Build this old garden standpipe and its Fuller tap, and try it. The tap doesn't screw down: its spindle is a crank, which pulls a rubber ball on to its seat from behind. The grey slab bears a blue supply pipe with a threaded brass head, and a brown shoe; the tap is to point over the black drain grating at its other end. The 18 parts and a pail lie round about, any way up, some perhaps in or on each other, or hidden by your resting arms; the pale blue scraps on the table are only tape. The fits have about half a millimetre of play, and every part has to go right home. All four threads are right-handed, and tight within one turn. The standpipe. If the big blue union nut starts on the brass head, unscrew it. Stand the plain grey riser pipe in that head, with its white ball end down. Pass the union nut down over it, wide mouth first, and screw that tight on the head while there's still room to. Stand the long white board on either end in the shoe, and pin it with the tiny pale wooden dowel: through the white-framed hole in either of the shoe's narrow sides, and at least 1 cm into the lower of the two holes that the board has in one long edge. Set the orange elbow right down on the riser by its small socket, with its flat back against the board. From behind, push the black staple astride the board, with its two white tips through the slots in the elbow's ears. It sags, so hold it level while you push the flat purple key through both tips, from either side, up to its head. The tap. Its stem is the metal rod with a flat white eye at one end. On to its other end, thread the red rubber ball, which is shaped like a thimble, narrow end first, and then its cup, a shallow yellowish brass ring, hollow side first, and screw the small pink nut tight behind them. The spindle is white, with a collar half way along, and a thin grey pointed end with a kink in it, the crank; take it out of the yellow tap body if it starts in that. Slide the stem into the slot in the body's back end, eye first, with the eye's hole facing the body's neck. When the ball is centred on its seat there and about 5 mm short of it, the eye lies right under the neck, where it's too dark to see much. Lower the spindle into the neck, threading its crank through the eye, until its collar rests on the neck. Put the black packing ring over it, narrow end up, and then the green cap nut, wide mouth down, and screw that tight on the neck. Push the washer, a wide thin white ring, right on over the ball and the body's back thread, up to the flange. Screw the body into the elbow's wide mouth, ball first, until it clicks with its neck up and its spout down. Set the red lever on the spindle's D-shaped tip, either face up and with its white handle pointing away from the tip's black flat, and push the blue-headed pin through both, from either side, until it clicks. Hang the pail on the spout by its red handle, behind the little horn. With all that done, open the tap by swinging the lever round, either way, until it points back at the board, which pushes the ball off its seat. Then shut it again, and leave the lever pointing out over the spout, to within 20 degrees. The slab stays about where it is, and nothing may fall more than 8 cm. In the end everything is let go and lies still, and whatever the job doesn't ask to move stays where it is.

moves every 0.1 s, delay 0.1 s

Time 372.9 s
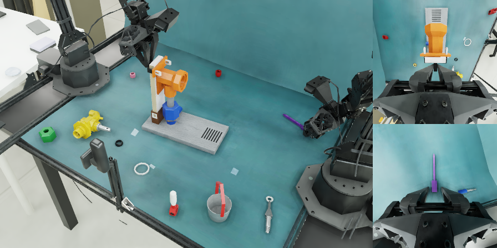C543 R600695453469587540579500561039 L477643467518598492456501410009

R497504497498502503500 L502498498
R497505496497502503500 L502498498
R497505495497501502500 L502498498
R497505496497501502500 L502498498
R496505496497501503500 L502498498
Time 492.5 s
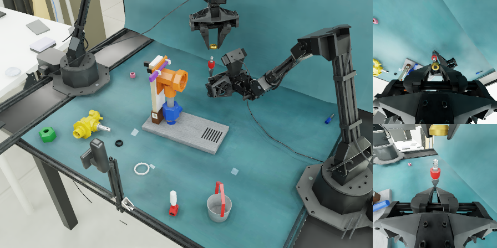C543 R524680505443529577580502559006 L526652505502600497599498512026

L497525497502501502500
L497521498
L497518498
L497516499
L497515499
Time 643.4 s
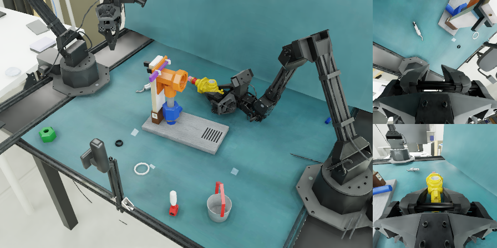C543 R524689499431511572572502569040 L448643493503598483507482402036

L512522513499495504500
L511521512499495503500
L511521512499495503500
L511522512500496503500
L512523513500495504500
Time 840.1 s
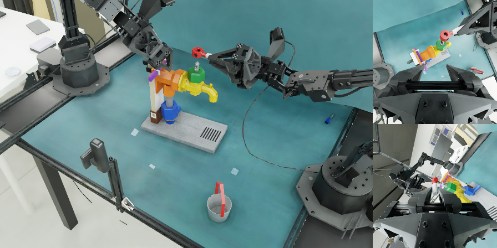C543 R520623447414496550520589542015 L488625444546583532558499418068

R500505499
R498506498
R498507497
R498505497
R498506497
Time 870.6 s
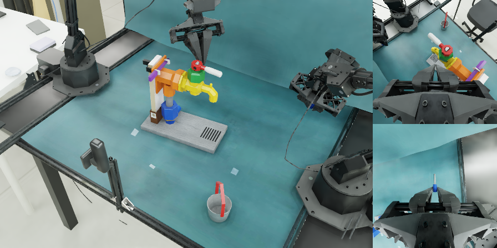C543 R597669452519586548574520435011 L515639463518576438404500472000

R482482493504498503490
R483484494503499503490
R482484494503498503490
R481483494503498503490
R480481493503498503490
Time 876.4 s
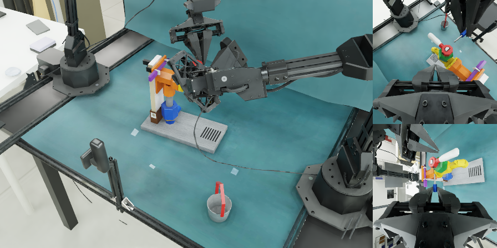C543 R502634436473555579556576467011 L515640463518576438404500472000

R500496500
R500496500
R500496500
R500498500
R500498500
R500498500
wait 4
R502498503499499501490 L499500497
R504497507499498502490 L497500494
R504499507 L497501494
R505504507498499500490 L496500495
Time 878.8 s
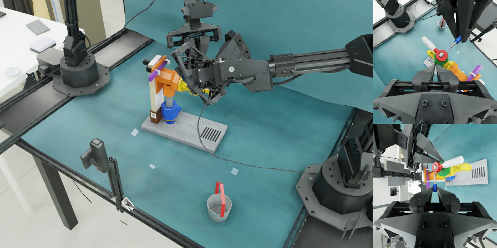C543 R503631440468555577554577467011 L513641458516577439404499473000

R502503500 L500496501
L500496501
L500496501
L500496501
L499496500
L499496500
L499497500
L500498500
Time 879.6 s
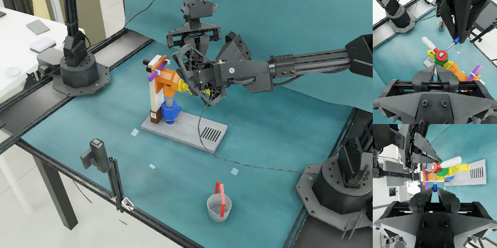C543 R503632440468556577555577467011 L512641458517577439404499473000

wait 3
R500502501
R500502502499501500490
R500502502
R500501501
hold
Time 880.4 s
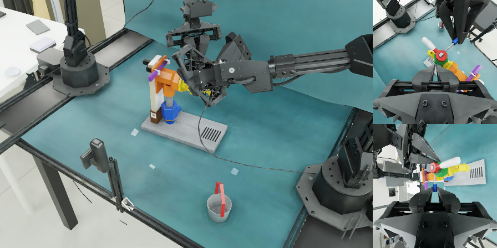C543 R504633440469556577554577466011 L512640458517577439404499472000

hold
R498500501
R498501501499500501490
R498501501
hold
R500501502
R501500504
R502500505
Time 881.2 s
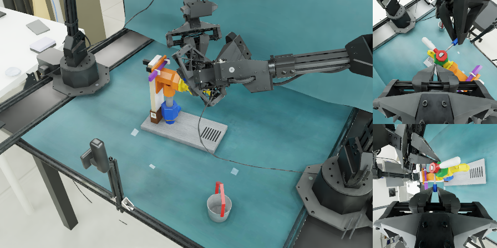C543 R504633441469557576554577465011 L512640458517577439404499472000

R502501505
R503501505
R503500505
R503500504
R503501503
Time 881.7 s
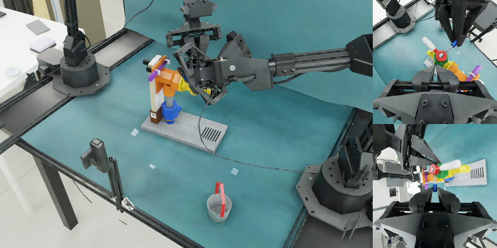C543 R504633442468557576553577465011 L512640458517577439404499472000

R503501502
R502501502
R502500502
R502500503
R502500502
R503501503
R502500503
R502500503
R502500502
R502500502
R502501502
R502500502
R502501502
R502500503
R502501502
R503500504
R504501505
R505501507
R505501508
R504501506
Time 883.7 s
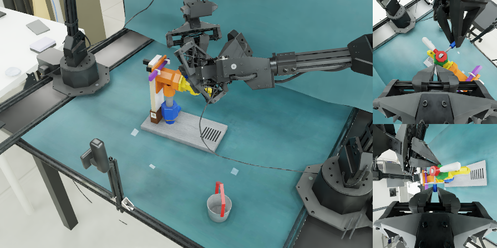C543 R505633444468557576553577465011 L512640458517577439404499472000

R503501504
R503502503
R502501502
R502501502
R502502502
R502502502
R502502502
R502501502
R502501502
R502501502
R502501502
R502501502
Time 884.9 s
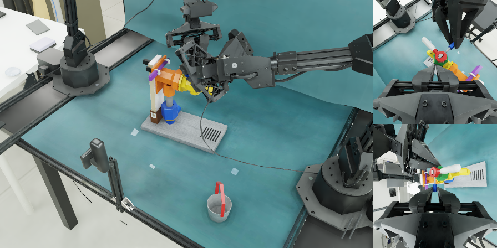C543 R505633444468557576554577465011 L512640458517577439404499472000

R501501502
R503501504
R504501506
R505501508
R504501506
R503501504
R503501505
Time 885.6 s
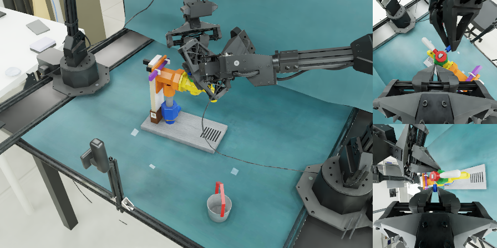C543 R507633446468557576554577465011 L512640458517577439404499472000

R502501504
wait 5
R500501500
R501501501
R502501503
R502501503
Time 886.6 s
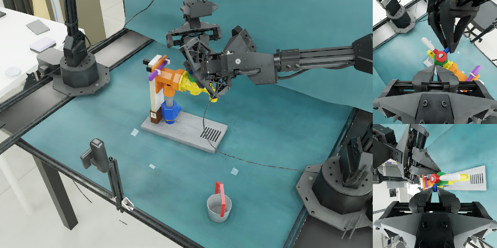C543 R508633448468557576554577465011 L512640458517577439404499472000

R502501503
R501501501
R501501501
R502501502
R502501502
R502501502
R501500501
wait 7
R502501503
R503501505
R503501505
R502501504
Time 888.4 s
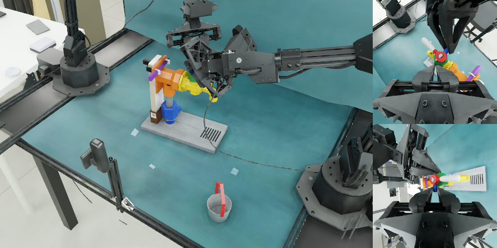C543 R508633448467557576554577465011 L512640458517577439404499472000

R503501504
R502501504
R502502504
R503502504
R503502504
R502501504
R502501504
R502501504
R502501503
R502501504
R502501503
R502501503
R502501503
R502501503
R502501503
R502501503
R501501501
R500501499
R499501498
R498501496
R498501496
R498501497
R498501497
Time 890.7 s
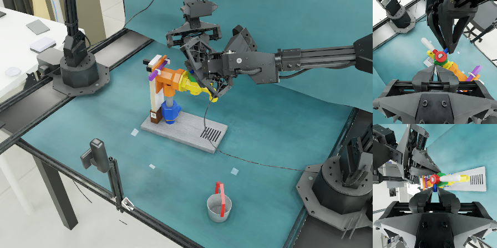C543 R508633448468557576554577466011 L512640458517577439404499472000

R498501497
R498501497
R498501497
R498501497
R498501497
R498501497
R498501497
R498500497
R498501497
R498500497
R498501497
R498501497500500500514
R498501497500500500511
R497500497500500500508
R493500492
R493500492
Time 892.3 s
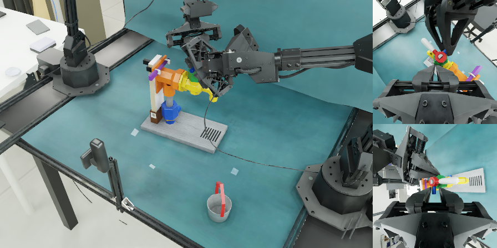C543 R509634450470557577554576464021 L512640458517577439404499472000

R493499492
R493499492
R493499492
R493499492
R493499492
R493498493
R494498494
R494498494
R495497495
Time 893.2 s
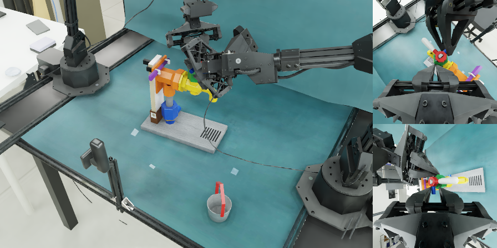C543 R509634449470557576554576464021 L512640458517577439404499472000

R495497495
R495497495
R495497495
R495497495
R496497495
R497497497
R498497499
R499498500
R499498500
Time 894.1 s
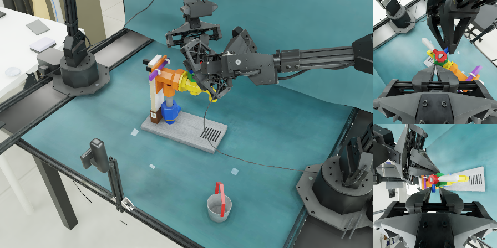C543 R508634448469557576554577465021 L512640458517577439404499472000

R499498500
R499498500
R499497500
R499498500
R499498500
R499498500
R499498500
R499498500
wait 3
R502492492 L503496507
R504484485 L507493515
R506482481 L507489523498500499500
R506483483 L507489528497499499500
R508490478500498497500 L500487533494499498500
R509494471501496493500 L494483537492499497500
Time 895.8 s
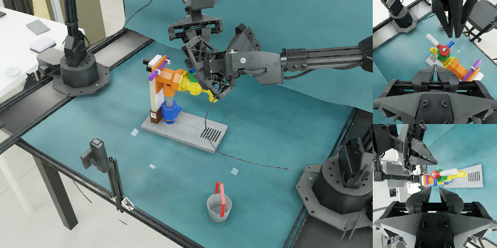C543 R509629442469557576554576465021 L514637465517576437404499473000

R508498471500495493500 L491488533493499499500
R509507470500495491500 L492492526494499500500
R510515468501495489500 L491496519495500500500
R511520469501495488500 L491497516496500500500
R510519473501495489500 L491497520495500500500
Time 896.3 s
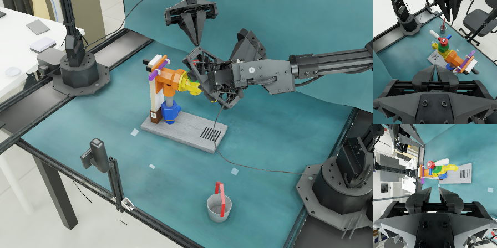C543 R511629429469559575565570471021 L511631476520569430404501473000

R510518478501496490500 L490496524494500500500
R510518479501496491500 L489495527494500500500
R509519477501495490500 L489494527493500500500
R509520477501495490500 L488494528493500500500
R509521477501496490500 L487493530492500500500
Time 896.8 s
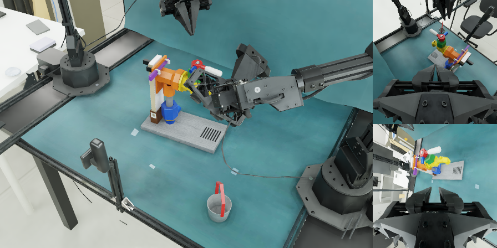C543 R513635416470562573575562477021 L507627487521562425403502474000

R509520479501496490500 L491496521494499501500
R508519481501496490500 L495501510497499502500
R509520480501496490500 L497504501
R509520479501496489500 L498504499
R510521478502496489500 L498504499
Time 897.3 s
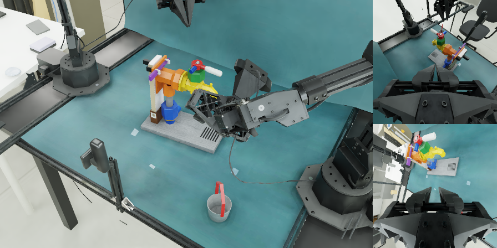C543 R515640407472565571582554483021 L505625493522559423404501473000

R510521478502496489500 L498504499
R510520479502496489505 L498504499
R510520480502497490505 L498504499
R510519481502497490500 L498504499
R510518481502497490500 L498504499
